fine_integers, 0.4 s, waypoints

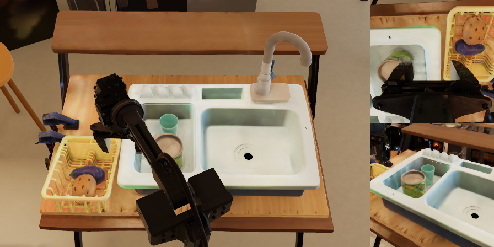R 253 108 152, 0 0 -100, 8 100 0, 51. Camera -229 -3 847, 60 -1 -80, -3 -100 -1
25324,10820,15174,1242,31368,-61,5081

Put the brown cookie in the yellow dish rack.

done
